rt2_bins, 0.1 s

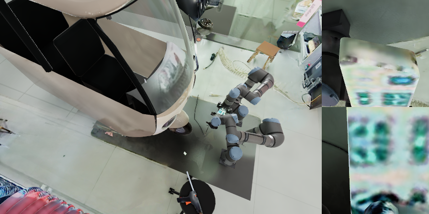R 245 -48 515, 2 6 -100, -97 26 0, 68. L 267 32 554, -18 -66 -73, 97 -26 0, 87. Camera 517 887 1934, 19 -46 -87, -93 -37 0

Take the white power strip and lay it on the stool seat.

0 128 128 128 128 128 128 174 127 124 123 128 128 128 0
